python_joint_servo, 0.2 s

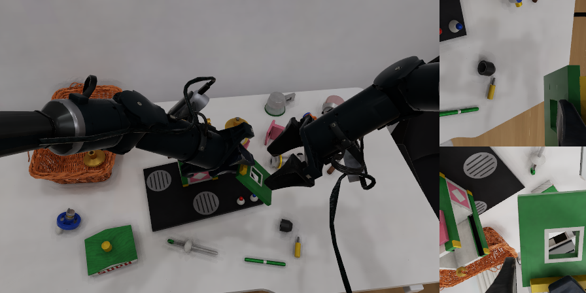R joints 4 99 -54 56 58 80, 294 -132 249, 0 70 -71, -92 28 27, 81. L joints -39 112 -71 -65 29 9, 310 -78 244, 12 -70 -70, -1 -71 70, 16. Camera 8 -5 695, 60 -7 -80, -11 -99 0
right.servo_j([0.072, 1.730, -0.934, 0.979, 1.013, 1.389])
right.gripper.move(0.081)
left.servo_j([-0.673, 1.953, -1.235, -1.128, 0.509, 0.150])
left.gripper.move(0.016)

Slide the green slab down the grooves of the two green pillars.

right.servo_j([0.072, 1.730, -0.934, 0.977, 1.013, 1.389])
right.gripper.move(0.080)
left.servo_j([-0.668, 1.957, -1.250, -1.109, 0.518, 0.176])
left.gripper.move(0.000)
